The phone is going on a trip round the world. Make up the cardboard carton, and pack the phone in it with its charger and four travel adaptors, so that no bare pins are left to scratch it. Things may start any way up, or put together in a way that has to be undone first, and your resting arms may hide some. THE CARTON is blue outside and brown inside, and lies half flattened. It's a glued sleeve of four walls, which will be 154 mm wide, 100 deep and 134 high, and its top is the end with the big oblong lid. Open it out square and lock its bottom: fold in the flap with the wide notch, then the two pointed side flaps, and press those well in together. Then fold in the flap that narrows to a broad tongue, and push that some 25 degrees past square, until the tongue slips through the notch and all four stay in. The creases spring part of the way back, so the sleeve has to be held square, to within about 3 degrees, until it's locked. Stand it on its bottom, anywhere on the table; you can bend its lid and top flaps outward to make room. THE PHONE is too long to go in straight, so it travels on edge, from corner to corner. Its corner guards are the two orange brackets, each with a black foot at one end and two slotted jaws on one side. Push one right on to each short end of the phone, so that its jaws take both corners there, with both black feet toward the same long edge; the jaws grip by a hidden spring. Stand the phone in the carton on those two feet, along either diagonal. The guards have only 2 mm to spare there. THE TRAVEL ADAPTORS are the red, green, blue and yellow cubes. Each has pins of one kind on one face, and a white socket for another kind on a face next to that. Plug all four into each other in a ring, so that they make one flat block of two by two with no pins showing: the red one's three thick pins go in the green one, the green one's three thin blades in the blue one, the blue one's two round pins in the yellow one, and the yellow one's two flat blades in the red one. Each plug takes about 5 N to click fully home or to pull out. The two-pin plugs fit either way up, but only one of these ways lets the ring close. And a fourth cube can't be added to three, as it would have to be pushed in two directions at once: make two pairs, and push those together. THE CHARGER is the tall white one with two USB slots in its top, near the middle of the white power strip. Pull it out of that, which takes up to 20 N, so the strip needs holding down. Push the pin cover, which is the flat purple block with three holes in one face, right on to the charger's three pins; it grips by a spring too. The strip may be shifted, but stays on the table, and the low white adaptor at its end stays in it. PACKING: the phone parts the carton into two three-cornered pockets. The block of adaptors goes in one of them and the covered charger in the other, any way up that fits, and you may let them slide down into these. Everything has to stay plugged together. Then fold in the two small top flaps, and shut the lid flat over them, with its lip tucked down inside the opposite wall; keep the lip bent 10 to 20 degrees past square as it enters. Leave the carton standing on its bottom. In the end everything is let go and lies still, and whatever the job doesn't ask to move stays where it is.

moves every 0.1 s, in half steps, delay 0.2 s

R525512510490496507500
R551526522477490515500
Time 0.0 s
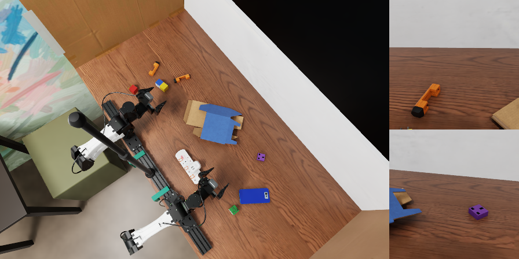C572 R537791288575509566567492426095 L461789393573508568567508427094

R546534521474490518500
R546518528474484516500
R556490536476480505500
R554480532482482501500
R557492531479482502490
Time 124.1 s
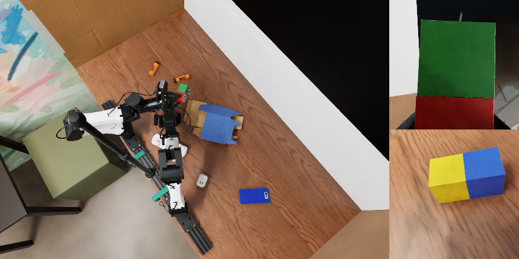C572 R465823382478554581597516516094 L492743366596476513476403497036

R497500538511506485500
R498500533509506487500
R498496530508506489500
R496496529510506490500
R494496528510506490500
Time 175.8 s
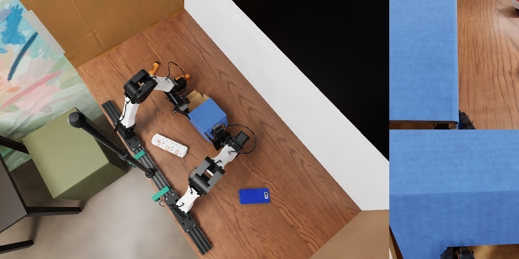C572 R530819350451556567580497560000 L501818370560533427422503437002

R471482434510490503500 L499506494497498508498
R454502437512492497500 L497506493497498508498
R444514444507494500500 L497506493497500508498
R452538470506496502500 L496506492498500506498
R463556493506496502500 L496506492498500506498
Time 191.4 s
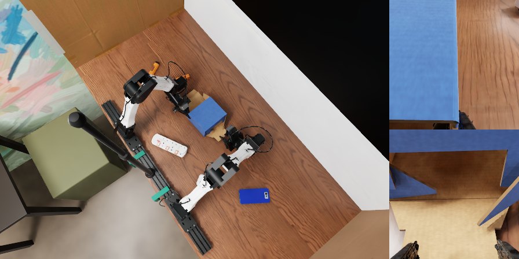C572 R547824351444551565576500565049 L501818371561533428424501436002

L496506492
L496506492
L496506492
L496506492
L496506492
L496506492
R497504508500510500475 L496506492
R492506514500520500475 L496506492
R479504509494528508463 L496506492
R470500508488534513475 L496506492
R469506512487530515494 L496506492
R468516514485526517500 L496506492
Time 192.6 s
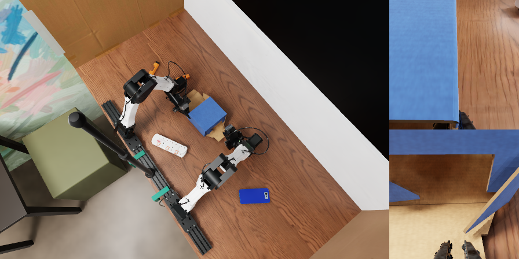C572 R547825354453550573581492559003 L501818371561533428424501436002

R468524517485522517500 L496506492
R469528515485520514500 L496506492
R478522514487518511500 L496506492
R487518511490518507500 L496506492
R510512500491514506500 L496506492
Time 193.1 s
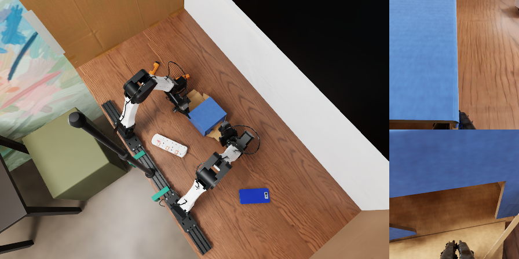C572 R542827360459550577587496549000 L501818371561533428424501436002

R528510488491512506500 L496506492
R542506486495508504500 L496506492
R555502493497506500500 L496506492
R559508493 L496506492
R554522494 L496506492
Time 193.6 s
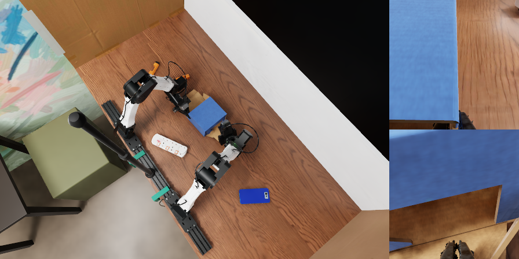C572 R543827361462551577590500544000 L501818371561533428424501436002

R545534496 L496506492
R544534500 L496506492
R540530502 L496506492
R538526505 L496506492
R526528499 L496506492
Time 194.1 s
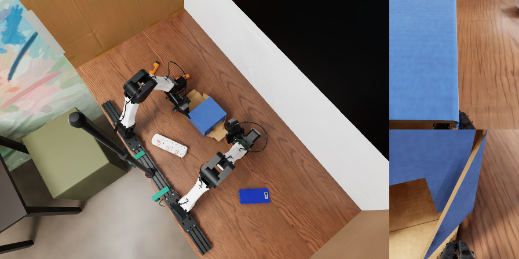C572 R552825362463552577590500543000 L501818371561533428424501436002

R515530493 L496506492
R496526475496490505500 L496506492
R484524464496480505500 L496506492
R484518464502474501500 L496506492
R494518474505480496500 L496506492
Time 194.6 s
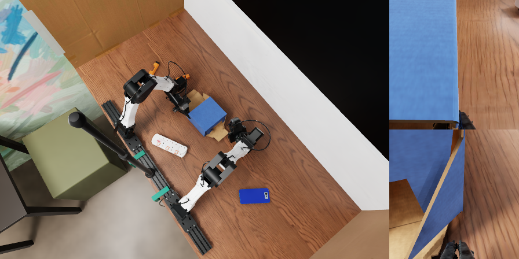C572 R554825362460553575589502546000 L501818371561533428424501436002

R498520479506482495500 L496506492
R495520479504484498500 L496506492
R496522478504484498500 L496506492
R498524479503486500500 L496506492
R498524479503486500500 L496506492
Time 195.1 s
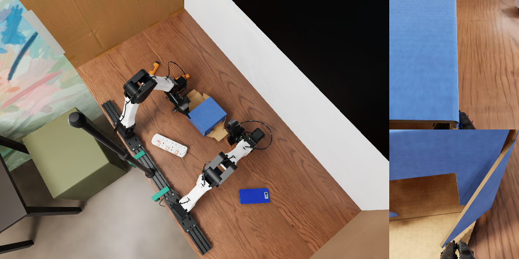C572 R550823359452553570583501556000 L501818371561533428424501436002

R500524480503488500500 L496506492
R500524483504490501500 L496506492
R503524485503494502500 L496506492
R507526487 L496506492
R507528490 L496506492
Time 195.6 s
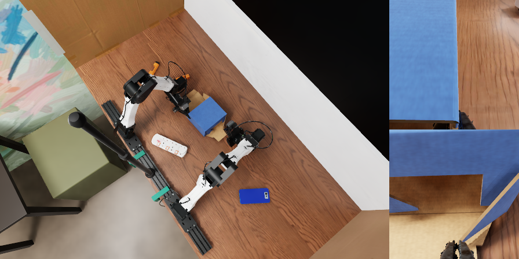C572 R548822356446553566577499564000 L501818371561533428424501436002

R507528490 L496506492
R507528490 L496506492
R507528490496502505500 L496506492
R506524492 L496506492
R504514495 L496506492
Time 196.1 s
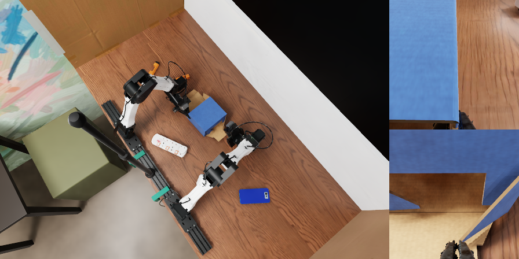C572 R548823355445552566576498565000 L501818371561533428424501436002

R501504498 L496506492
L496506492
L496506492
L496506492
L496506492
R485506504500512500500 L496506492
R471510509500526500500 L496506492
R452506505493534510500 L496506492
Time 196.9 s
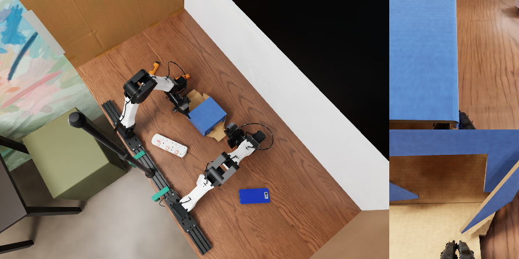C572 R549826355446552566577498564000 L501818371561534428424501436002

R449482512489534515500 L496506492
R459472515489524512500 L496506492
R469478515489520512500 L496506492
R478486516493518507500 L496506492
R477486518493516503500 L496506492
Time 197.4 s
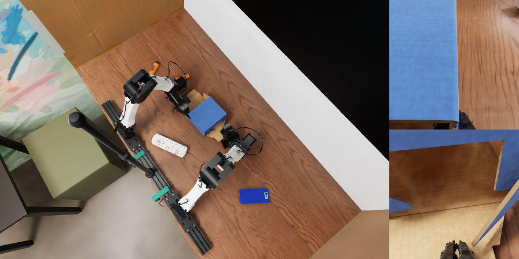C572 R544831357456550575586498551000 L501818371561534428424501436002

R477482515494512501500 L496506492
R487476515498510499500 L496506492
R497474515500508497500 L496506492
R498474513500506497500 L496506492
R500474510501504496500 L496506492
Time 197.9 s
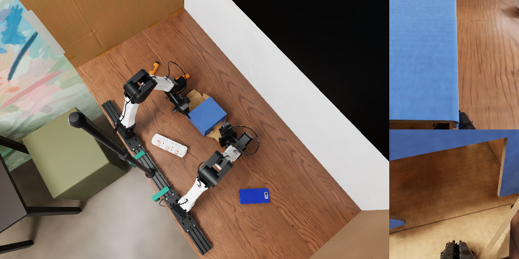C572 R543833359461551576589502545000 L501818371561534428424501436002

R505474511502504494500 L496506492
R505474511502504494500 L496506492
R505474511502502494500 L496506492
R503474512502502494500 L496506492
R502474511503502492500 L496506492
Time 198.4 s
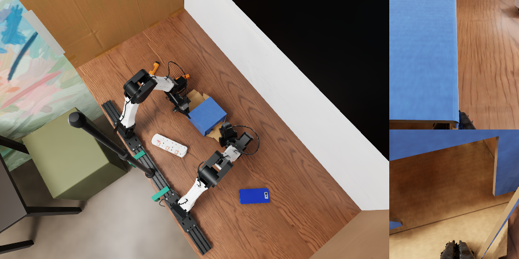C572 R543833359461551577590504543000 L501818371561534428424501436002

R500476510502502494500 L496506492
R500476510502502494500 L496506492
R501476508502502494500 L496506492
R499476509502500494500 L496506492
R497480508 L496506492
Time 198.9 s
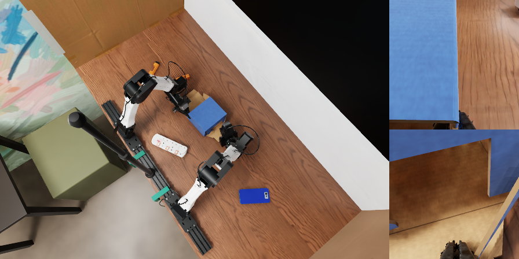C572 R544832360462552577590503542000 L501818371561534428424501436002

R496490505 L496506492
L496506492
L496506492
L496506492
R511502495 L496506492
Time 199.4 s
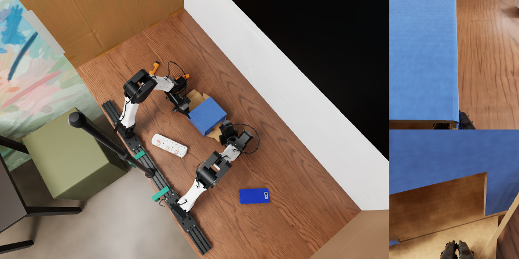C572 R544829361463552577590500543000 L501818371561534428424501436002

R522502494 L496506492
R535500496 L496506492
R542504496 L496506492
R548512495 L496506492
R542526493 L496506492
R527538493 L496506492
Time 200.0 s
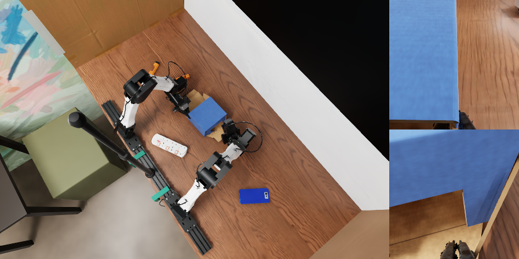C572 R547825362464552577590499543000 L501818371561534428424501436002

R522540494 L496506492
R519538494498500506500 L496506492
R522536496 L496506492
R521536495498500506500 L496506492
R522538496498500506500 L496506492
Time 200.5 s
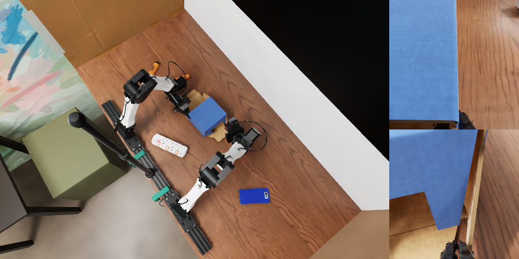C572 R552825363465552578590498543000 L501818371561534428424501436002

R522538496498500506500 L496506492
R517538493498500506500 L496506492
R513538489497500508500 L496506492
R509538487497500508500 L496506492
R509538487497500508500 L496506492
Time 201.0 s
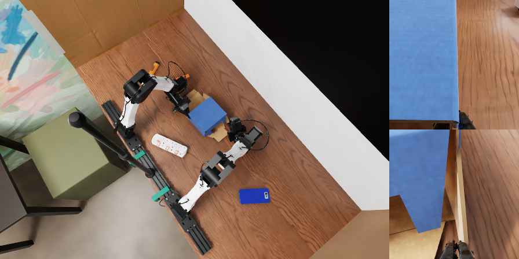C572 R554824365465552578591497542000 L501818371561534428424501436002

R509538487498500506500 L496506492
R509538487498500506500 L496506492
R508534489496500505500 L496506492
R502518494 L496506492
L496506492
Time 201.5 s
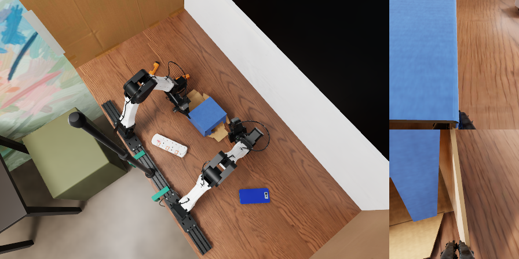C572 R556828364464552578591500542000 L501818371561534428424501436002

R498496503 L496506492
R499496502 L496506492
L496506492
L496506492
L496506492
